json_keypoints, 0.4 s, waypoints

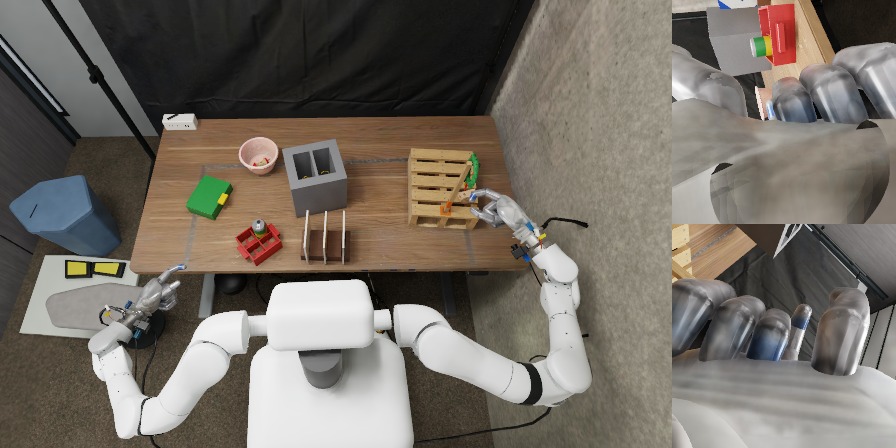R 371 -434 361, 15 99 -7, -96 16 24, 27, tips -47 -151 218, -48 -197 219, -19 -163 137, 2 -167 131, 22 -172 125. L 272 461 130, 23 -97 7, 75 13 -65, 91, tips -54 115 214, -58 225 215, -11 152 136, 10 155 132, 31 158 127. Camera -188 -30 1350, 46 -1 -89, -4 -100 -1
{"right": {"points": [353.2, -552.5, 369.1, 393.5, -437.9, 355.3, 348.7, -430.4, 366.4], "thumb": [-47.0, -150.9, 218.0], "index": [-48.4, -197.2, 219.4], "middle": [-18.6, -163.2, 136.6], "ring": [1.5, -167.2, 131.0], "little": [21.8, -171.6, 125.3]}, "left": {"points": [244.8, 577.4, 122.4, 313.9, 468.2, 94.3, 231.1, 453.5, 166.1], "thumb": [-53.7, 115.5, 213.7], "index": [-57.8, 224.9, 214.7], "middle": [-10.7, 152.1, 136.5], "ring": [9.7, 154.9, 131.7], "little": [30.7, 157.8, 126.5]}}

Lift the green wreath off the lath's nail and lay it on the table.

{"right": {"points": [389.9, -600.3, 304.4, 449.5, -496.8, 331.4, 406.2, -488.9, 352.7], "ring": [1.5, -167.3, 130.9]}, "left": {"points": [245.0, 577.3, 122.7, 314.4, 468.2, 94.2, 230.7, 453.3, 166.8], "thumb": [-53.9, 115.8, 213.8], "index": [-57.7, 224.6, 214.8]}}
